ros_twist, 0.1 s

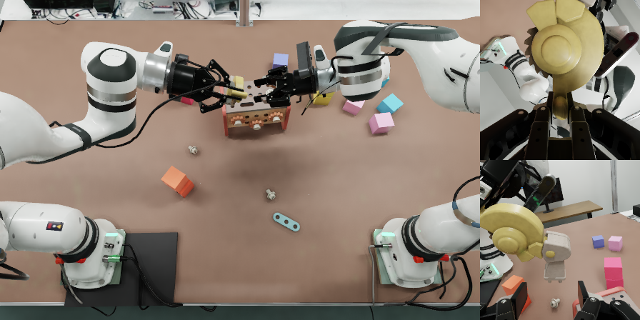R 402 -21 310, -2 95 -30, 98 -4 -19, 64. L 322 34 417, -9 -96 -27, 78 -24 57, 18. Camera -87 27 1040, 35 0 -94, 0 -100 0

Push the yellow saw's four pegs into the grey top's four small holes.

right_twist: {linear: {x: 0.000, y: 0.000, z: 0.000}, angular: {x: 0.02, y: 0.00, z: 0.01}}
right_gripper: {position: 0.064}
left_twist: {linear: {x: 0.000, y: 0.001, z: -0.003}, angular: {x: 0.00, y: 0.00, z: 0.00}}
left_gripper: {position: 0.000}
